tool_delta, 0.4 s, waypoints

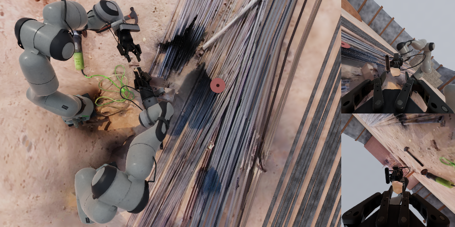R -180 1070 319, -40 1 92, -65 70 -29, 32. L -197 1062 377, 38 -1 -92, -68 -67 -28, 64. Camera 1305, 1 100 7, 100 -1 0

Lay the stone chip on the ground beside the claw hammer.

R500501500500500500468 L485500510502500495499
